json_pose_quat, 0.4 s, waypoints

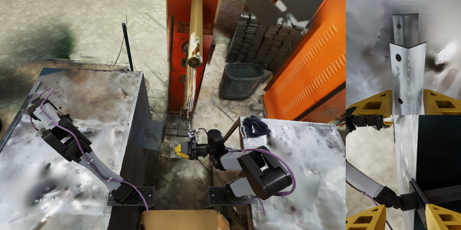R 183 14 107, 3 98 -20, -3 -20 -98, 35. L 307 571 57, 2 0 -100, 98 18 2, 26. Camera -81 46 921, 49 -1 -87, 0 -100 1
{"right": {"position": [0.183, 0.014, 0.107], "rotation": [0.631, -0.776, 0.018, -0.002], "gripper": 0.035}, "left": {"position": [0.307, 0.571, 0.057], "rotation": [0.008, 0.639, 0.769, 0.009], "gripper": 0.026}}

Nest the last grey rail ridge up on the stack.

{"left": {"position": [0.307, 0.580, 0.040], "rotation": [0.011, 0.642, 0.767, 0.009], "gripper": 0.001}}
